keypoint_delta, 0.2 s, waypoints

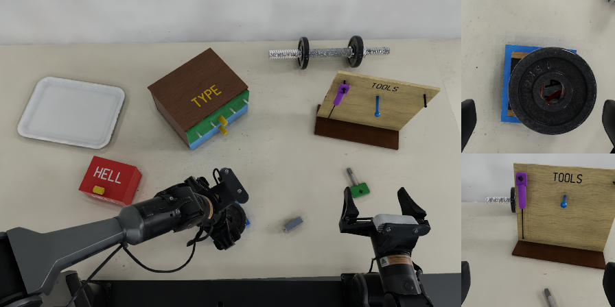R 298 677 191, 1 26 97, 100 -1 -1, 105. L -22 758 170, 24 96 17, 53 1 -85, 104. Camera 865, 0 92 38, 100 -1 0

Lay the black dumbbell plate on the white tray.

L508505496495501493499503496
